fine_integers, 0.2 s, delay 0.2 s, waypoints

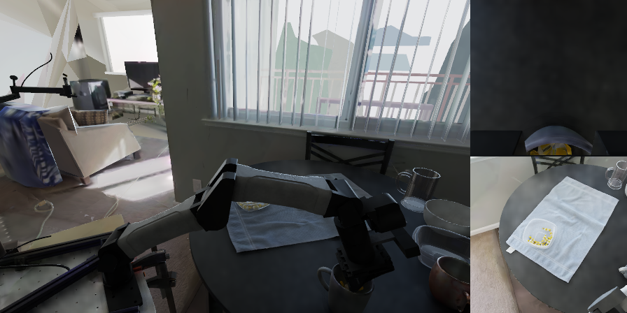R 456 -337 79, 34 -25 -90, -60 -80 0, 14. Camera 7 -527 587, 50 77 -40, 84 -54 0
45615,-33681,7852,27895,-9214,6285,1404

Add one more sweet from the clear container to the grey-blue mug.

45780,-33674,7834,27866,-9202,6342,2304
